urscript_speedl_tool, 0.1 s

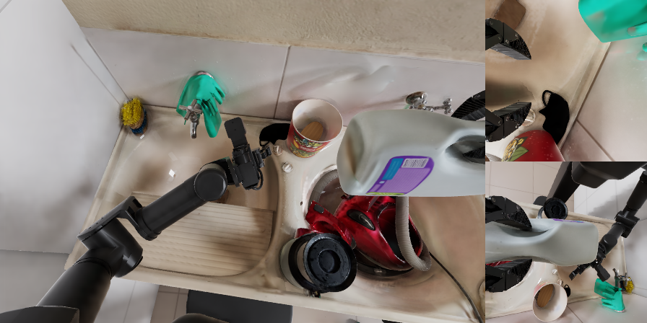R 340 299 174, -49 87 -7, 7 12 99, 55. L 36 710 354, 13 81 58, 94 -29 20, 75. Camera 757, 0 91 41, 100 0 0

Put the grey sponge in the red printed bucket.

speedl(in_tool([0.000, 0.000, 0.000, 0.00, 0.00, 0.00]), a=5) # right
rq_move(219) # right
speedl(in_tool([-0.087, -0.195, 0.164, 0.51, -0.19, -0.86]), a=5) # left
rq_move(73) # left
